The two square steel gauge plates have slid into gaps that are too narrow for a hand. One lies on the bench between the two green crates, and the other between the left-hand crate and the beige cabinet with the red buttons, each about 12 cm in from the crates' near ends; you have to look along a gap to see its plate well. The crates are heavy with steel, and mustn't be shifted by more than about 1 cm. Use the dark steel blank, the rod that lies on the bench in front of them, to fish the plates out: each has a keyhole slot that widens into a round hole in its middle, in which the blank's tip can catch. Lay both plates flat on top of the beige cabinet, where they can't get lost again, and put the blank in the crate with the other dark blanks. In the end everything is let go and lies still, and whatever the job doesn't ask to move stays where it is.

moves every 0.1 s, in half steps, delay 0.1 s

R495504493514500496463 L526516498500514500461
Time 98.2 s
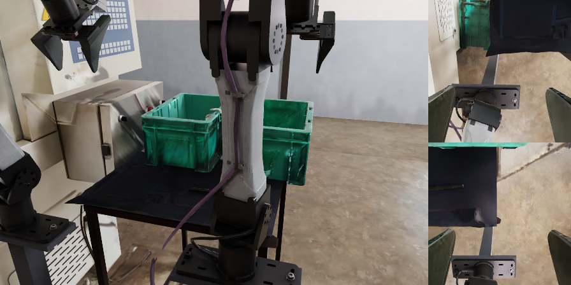C521 R543523420515586548596499471087 L425525432511589545596503472087

R490506485529502492463 L550534499498528502461
R490500485529502490477 L548532499498526502476
R492476489544502485500 L555532502500530500500
R496474499552504484500 L565534502500536500500
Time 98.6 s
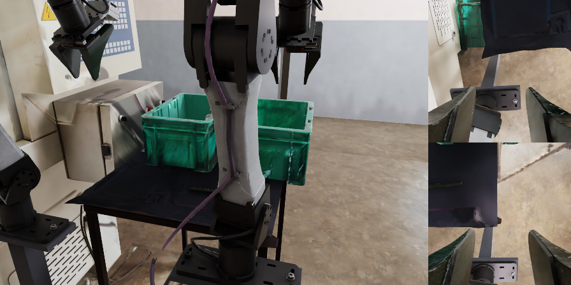C521 R541527416517584552596498471050 L430529431514589543593504462048

R496486503541502490500 L555532500500532500500
R492480503545502489500 L563534501498536500500
R495476507551502486500 L569538502500538500500
R495484505543502490500 L559532501498534500500
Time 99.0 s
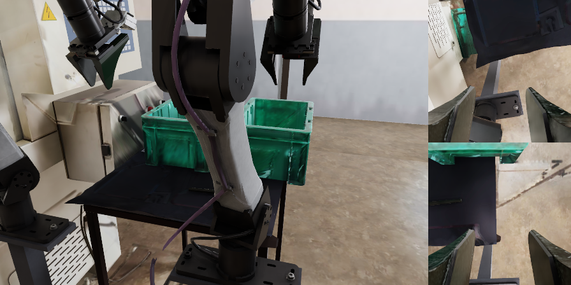C521 R539529413523572565595497469050 L438534431519590540586504449048

R492474503547502489500 L563536501498536500500
R493470505553502486500 L569538500498540500500
R495478505543500490500 L558532497498534500500
R492472501547500487500 L564538496498538500500
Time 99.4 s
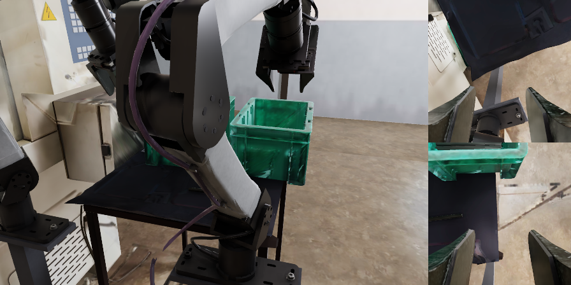C521 R538531410528559576594498467050 L448540431525590535576505435048

R492466503553500486500 L568540498498540500500
R492476503543500490500 L558532495498536500500
R490470500547500487500 L564538496498538500500
R488460500554498484500 L568540496498542500500
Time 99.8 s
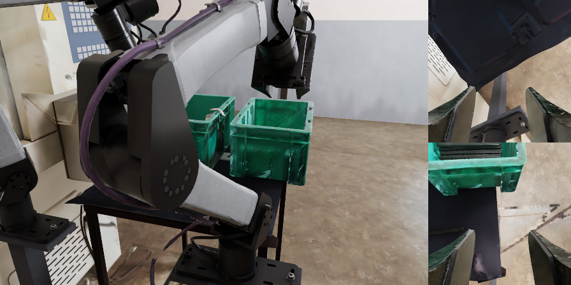C521 R536532407532544584594499465050 L457546431529591530564505423048

R492472499543498488500 L556534494498536500500
R489468496547498487500 L562540493496538501500
R486462498550498484500 L568542492496542501500
R485470496542496486500 L558534493496536501500
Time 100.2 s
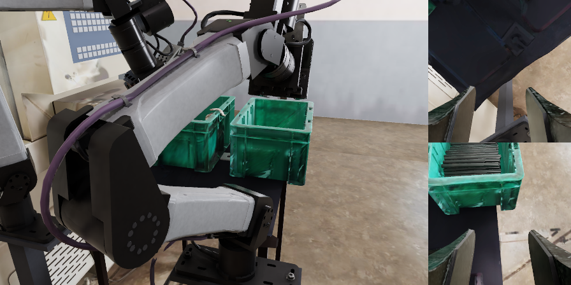C521 R535533405536526589593500463050 L465551431532592524551505414048

R488462502533496489500 L564540492496540501500
R495456507523496492500 L570538492498544498500
R493464507517496493500 L559528491498538498500
R493470505513496494500 L568532492498540498500
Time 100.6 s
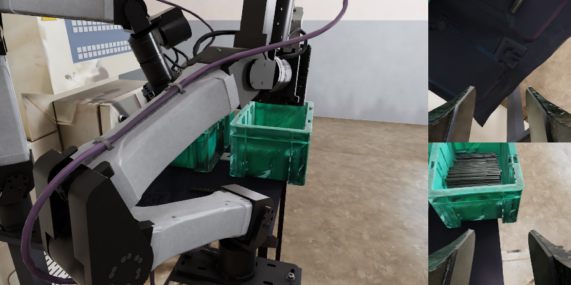C521 R534532405537515592593501462050 L474559431533593516535504407048

R494472503513496494500 L574528495497542496500
R494478503509496495500 L566518496499536494500
R494486503508496497500 L570524494497540496500
R498494502 L573528491497544496500
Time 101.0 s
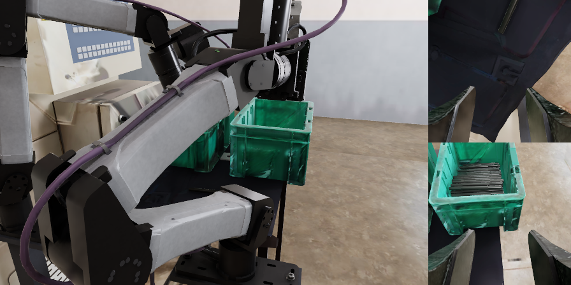C521 R534529405536510593593501464050 L482565430534594510520503402048

L566520492497538496500
L565532490495540497500
L567534490495544497500
L559526491495538497500
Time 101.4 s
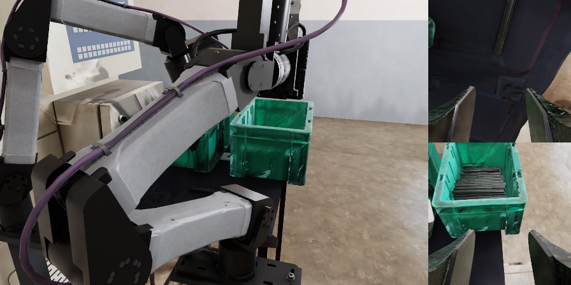C521 R533528406535508593594501465050 L491571430534594503503502400048

L553540490495536497500
L545544487496534499500
L543542490495530497500
L537544490495522497500
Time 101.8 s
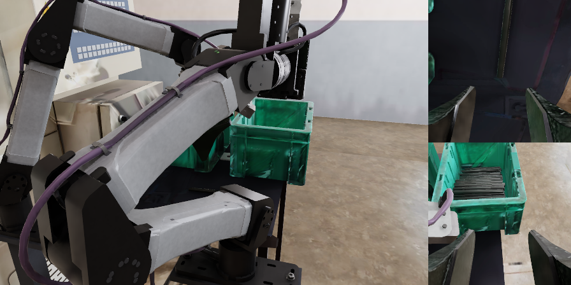C521 R534528405535508593594501465050 L498578430533594497488501401048

L527538490497516496500
L521534491497512496500
L514536488496510499500
L506540487494508501500
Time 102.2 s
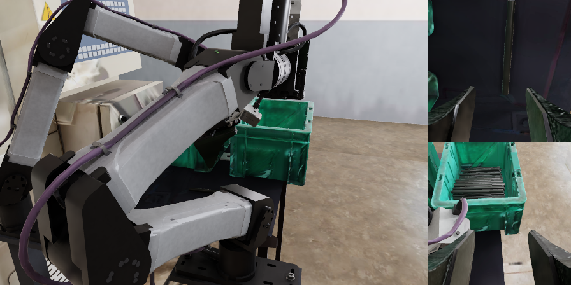C521 R534528405535508593593501465050 L502582430536593496483503401048

L504540485494506503500
L502538486494506503500
L504536485494506503500
L502538486494506503500
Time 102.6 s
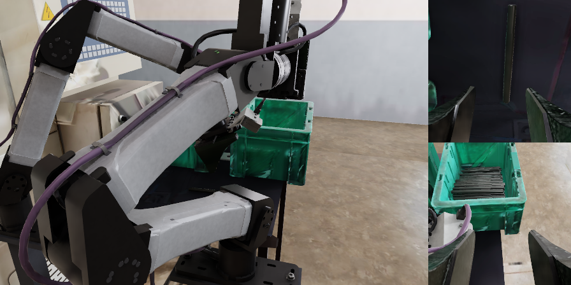C521 R534529405535508593593501465050 L502585430536593496483503402048

L502532486494506503500
L500526486494506503500
L500520486494506503500
L498520484492506503500
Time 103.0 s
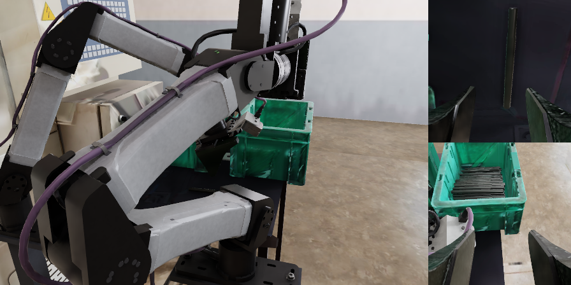C521 R534529405535508593593501465050 L503587431536593497483503402048

L496520484493506505500
L496520484493506505500
L496518484495506505500
L496510488496504503500
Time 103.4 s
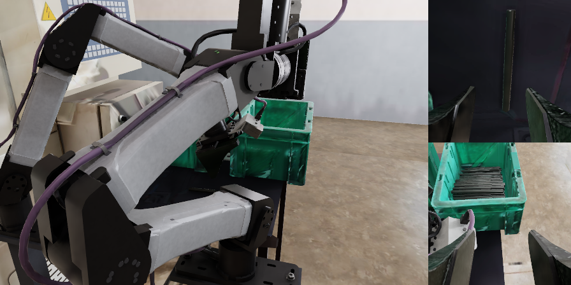C521 R534529405535508593593501465050 L503589430536593495482502402048

L497504492
L497500496
hold
hold
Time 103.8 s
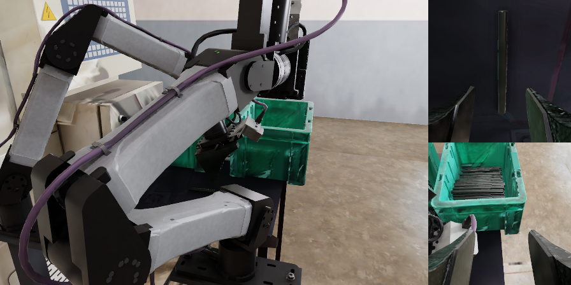C521 R534529405535508593593501465050 L503590428535593493480500402048

L498506500
L500512500
L502512500
L506514501
L508516501
L508516501
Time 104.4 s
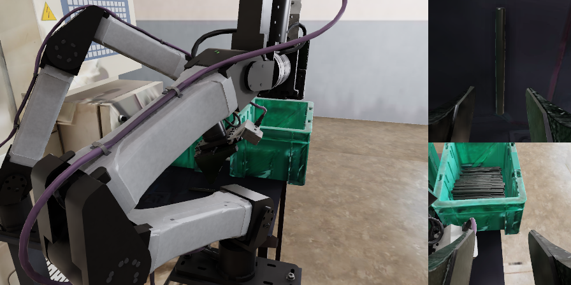C521 R534529405535508593593501465050 L502592428534594492480499402048

L510516500
L510516502
L510514502
L510516502
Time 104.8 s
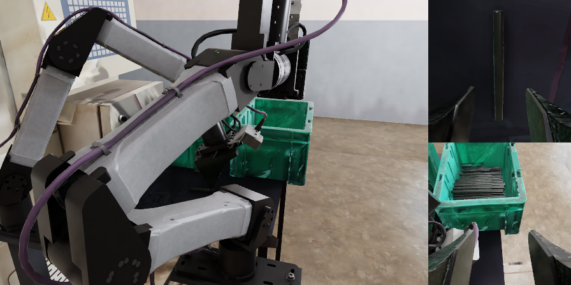C521 R534529405535508593593501465050 L502594428534594492479499402048

L510516502
L510514502
L509516503
L509516505
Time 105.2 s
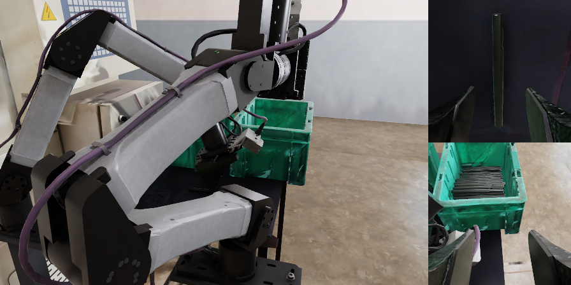C521 R534529405535509593593501465050 L503596427534594492479499402048

L509516505
L509516505
L509516505
L507514503
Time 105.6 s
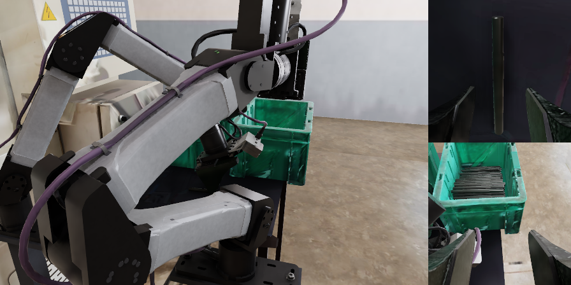C521 R534529405535509593593501465050 L503599427534594492479499402048

L507516503
L507518503
L509516505
L509516505
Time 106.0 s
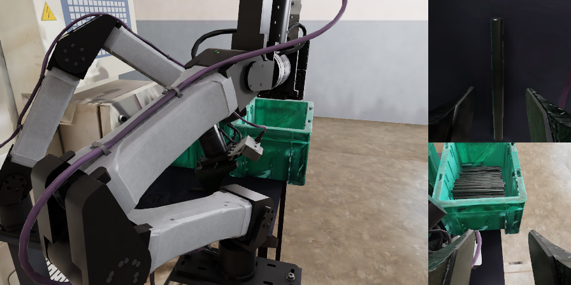C521 R534529405535509593593501465050 L502601427534594492479499402048

L500500500500500500500
hold
L500498500
L500496500
L498496500
L498494500
L498492500
L496490501
L496488501
L498486500
L498484500
L498484500
L498484500500500498460
L498484500500500498460
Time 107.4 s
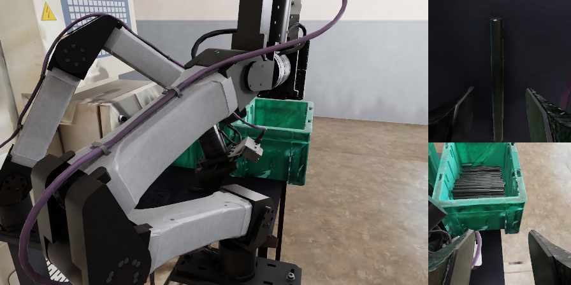C521 R534529405535509593593501465050 L502602427534594492479499402040

L498484500500500498469
L498484502502500500491
L498484502502500500491
L498484502502498500491
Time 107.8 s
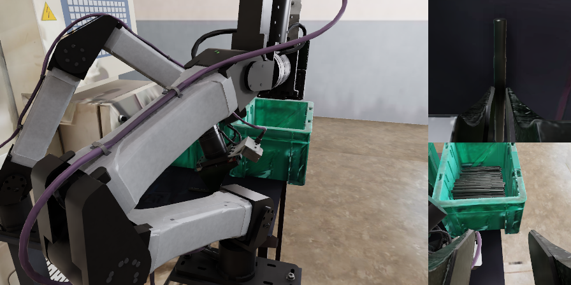C521 R534529405535509593593501465050 L503602427534594492479499402010

L498486502
L500486502
L503486504
L507488505
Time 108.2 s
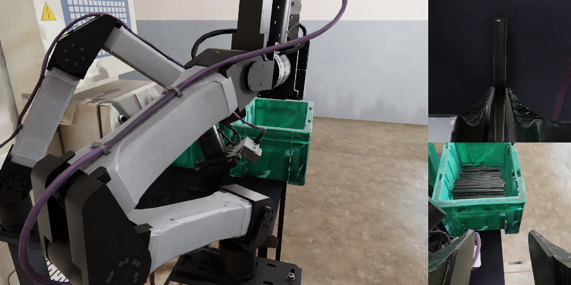C521 R534529405535509593593501465050 L501601427532594491479498402010

L503460506495486497491
L499436506490474500491
L499430506488470502491
L499424506484462500491
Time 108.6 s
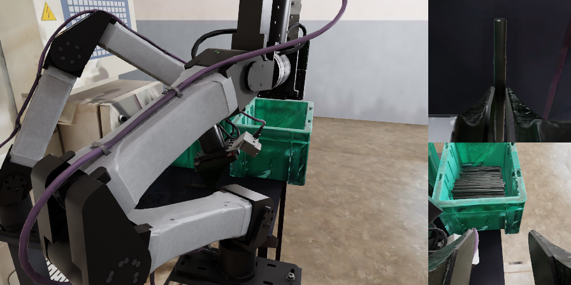C521 R534529405535509593593501465050 L501596426532594491483497402010

L486430504480454503491
L474444502475448508491
L470450500471444508491
L471454498471442506491
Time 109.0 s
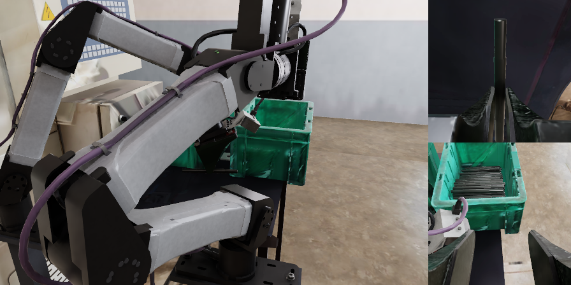C521 R534529405535509593593501465050 L499586428533594491502490401010

L473456498470442504491
L475454498470442504491
L479452497470444502491
L479452497470444504491
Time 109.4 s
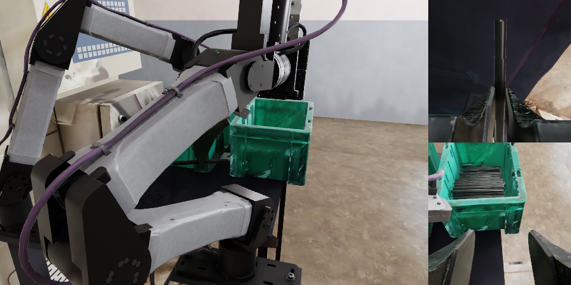C521 R534529405535509593593501465050 L493580428532594489529479407010

L479452497470442502491
L479452497470442504491
L479452497470442504491
L479452497470444504491
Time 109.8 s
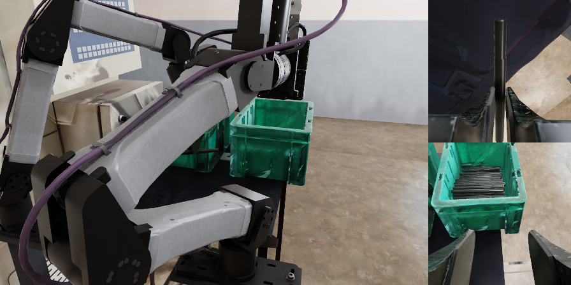C521 R534529405535509593593501465050 L488574429533594487553471420010

L481452497470444502491
L481454497470442502491
L482454499470442502491
R472508502500488500500 L482460499468442505491
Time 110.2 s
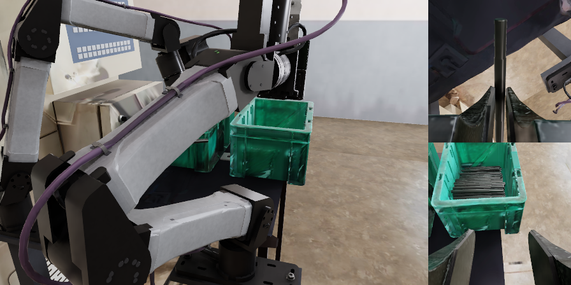C521 R534529405535509593593501465050 L484567429534593485572464440010

R442514507502476500500 L480468499468444505491
R421520510504466499500 L482476501468444505491
R418522508504466501500 L482480501468444505491
R434522506503474504500 L480488499466444505491
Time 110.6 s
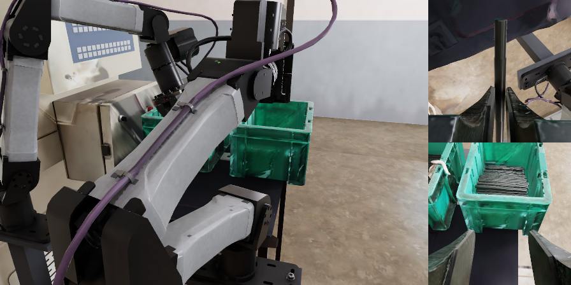C521 R524531407519507598598500481050 L480562430537592485585460465010

R442520505503478504500 L478494499465444507491
R446518504503480504500 L480496499465442507491
R446516504505480503500 L482494501465442507491
R444514506507480503500 L482492501466444505491
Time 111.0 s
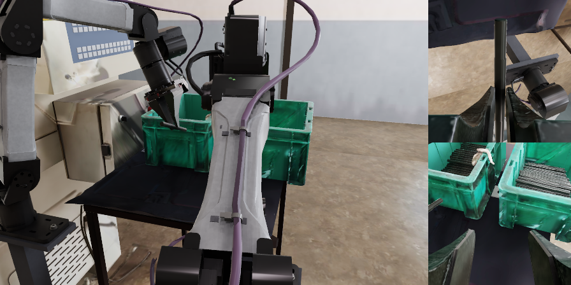C521 R511535409499508600600500501050 L476560431538591484592460493010

R441508509510478502500 L482492501466444505491
R439500513515478504500 L480492501466444505491
R436492516517478508500 L482492503464444505491
R432488516518476509500 L482492503464444505491
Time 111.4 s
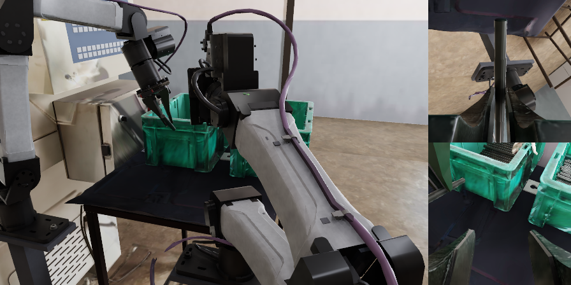C521 R498542410480510597598499520050 L472558432540590484591463522010

R428486517518472509500 L482494503464444505491
R424488518516470510500 L482496501464442505491
R416492519514466510500 L482494503464442505491
R433484512513472508500 L490496500472458502491
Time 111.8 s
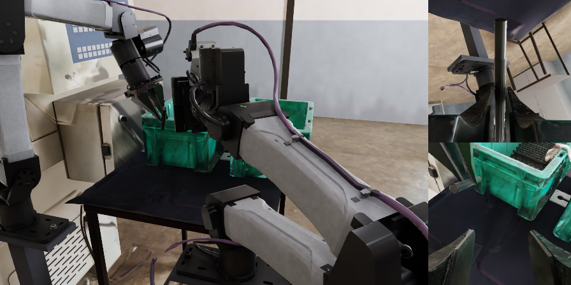C521 R488546412466507594594499534050 L468556433542589484582470548010

R445476524513480508500 L498500498478474501491
R455470535514488510500 L503504495484486500491
R459476538513490508500 L503506495486490500491
R465480536511492508500 L501506496488492500491
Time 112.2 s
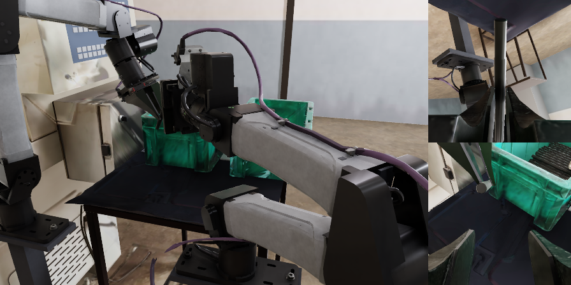C521 R481548416460507591591500541050 L467555434543589485576473560010

R468470531514492510500 L501506496488494500491
R472466528516494510500 L501506496490496500491
R477468524513494508500 L502506498492496499491
R482470517513496508500 L502508500
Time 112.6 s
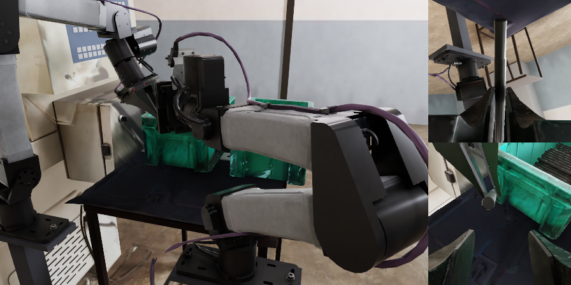C521 R478549421458507590591500542050 L468555433544588483574475562010

R484472517511496506500 L500506500
R482476517511496506500 L500506502
R483482519509496505500 L500506502
R484480517509496505500 L500506502
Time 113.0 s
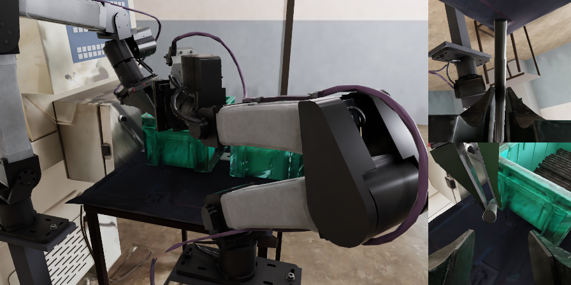C521 R476548423458505591591500542050 L468555433545587481573476564010

R486478512509496507500 L500504502
R489474508509496507500 L500504502
R490474503509496507500
R490478503509496505500
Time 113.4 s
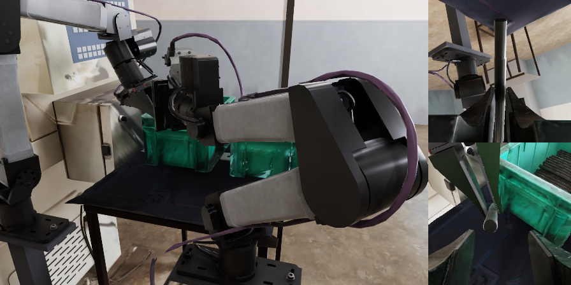C521 R476548425458505591591500542050 L468556433544588481573477564010

R490478501507496505500
R490480501507496505500
R492484501507496503500
R494486501505496503500
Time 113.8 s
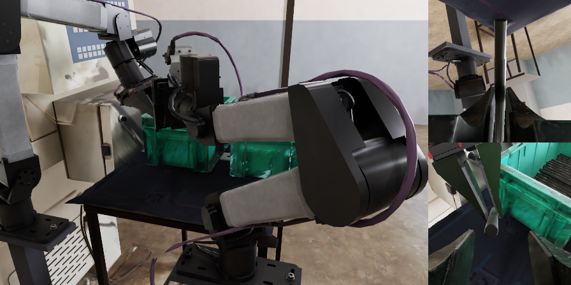C521 R475547425457502590590500543050 L468556433544588481573477564010

R496492501
R498496500
hold
hold
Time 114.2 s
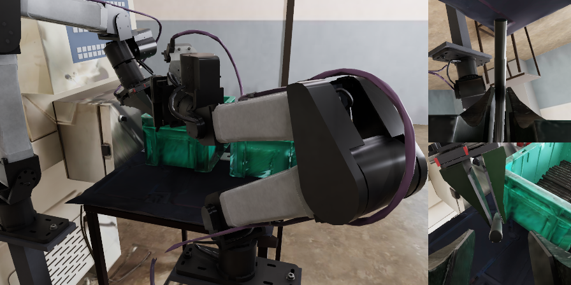C521 R474546425456500590590500544050 L468556433544588481573477564010

hold
R498492498500500500476
R495482497500500500476
R496482499500500500486
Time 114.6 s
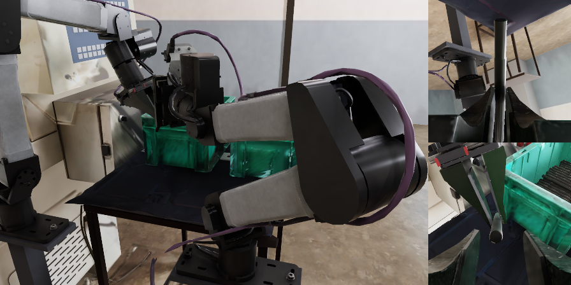C521 R474546425456500590590500544033 L468556433544588481573477564010

R498484498
R498486498
R498490498
R498490498
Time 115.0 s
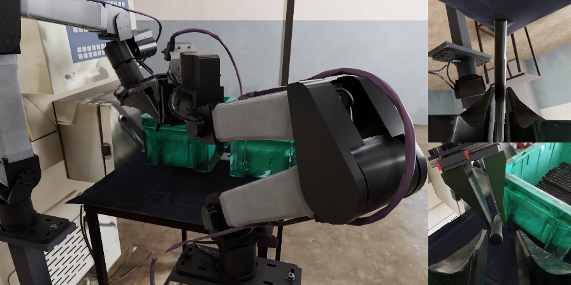C521 R474545425456500590590500544026 L468556433544588481573477564010

R498490498
R500492498
hold
R502504500
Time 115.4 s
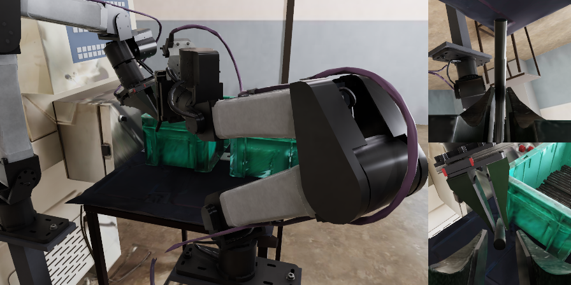C521 R474543425455499589589500545026 L468556433544588481573477564010

hold
hold
hold
hold
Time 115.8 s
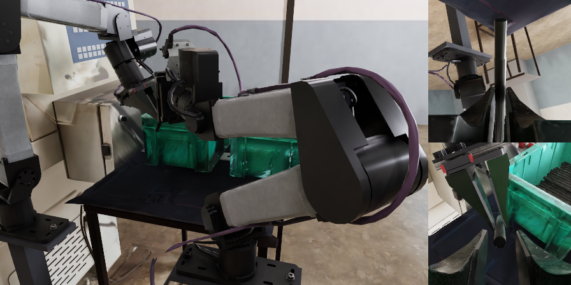C521 R474544425455501589589500545026 L468556433544588481573477564010

hold
hold
R500498500500500500474
R500498500500500500474
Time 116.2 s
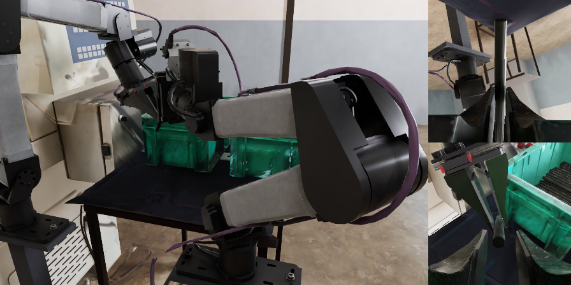C521 R474544425456501590590500544019 L468556433544588481573477564010

R500498500500500500488
R502498500500502500491
R502498500500502500491
R502498502500502500491
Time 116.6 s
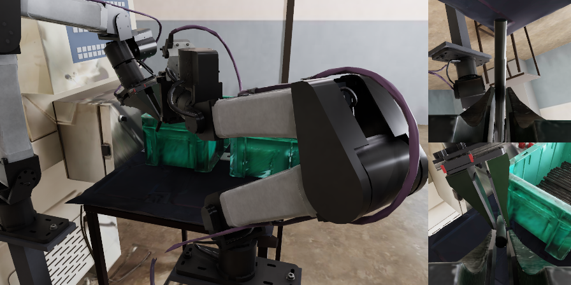C521 R474544425455501589589501545009 L468556433545587481573477564010

hold
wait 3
L500500500502502502536
L500500500502502502536
L500500500502502500528
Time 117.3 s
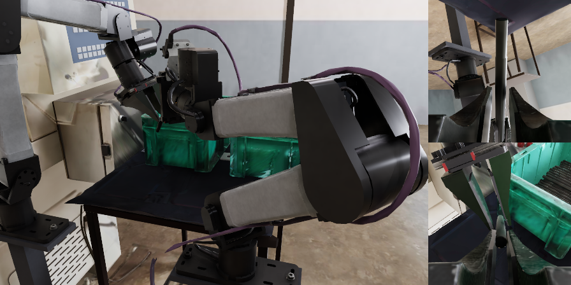C521 R474544425456502590590501544009 L468556433545587481573477564030

R498494498
R496494499
R496494499
R496496499
R496494499
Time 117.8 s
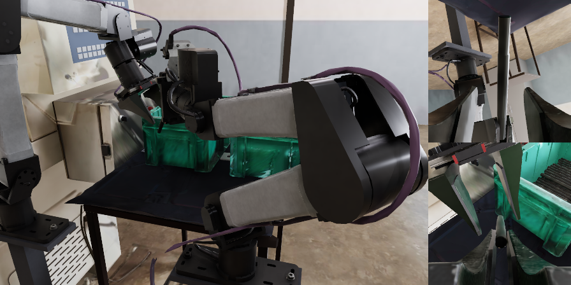C521 R474545425457502590590501543009 L468556433545587481573477564045

R496494499
R496496499 L485476506
R496494499 L468450513502500502500
R496496501 L466446513
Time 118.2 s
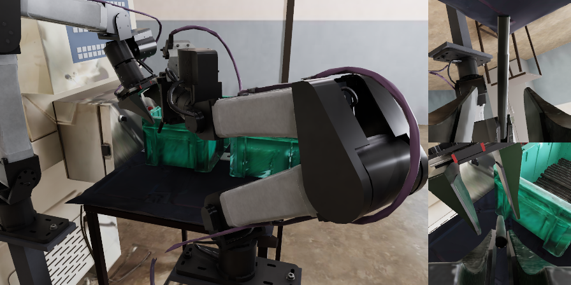C521 R474545425457502590590501543009 L467555433545587482574475563045

R498496500 L456448507510508511500
R500494500 L449458498515516522500
R500496500 L443464498522522527500
L437472501527522530500
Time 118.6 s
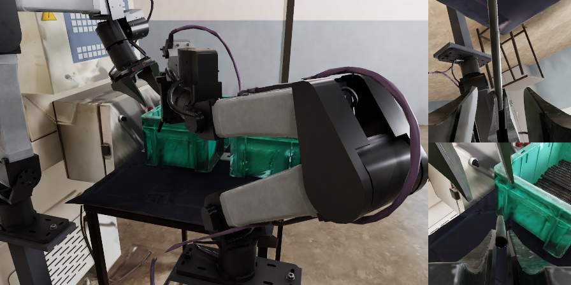C521 R474544425457502590590501543009 L463545437543590488576471558045

L435482500527524532500
L433484500529524534500
L434478504533524531500
L434474504535524531500
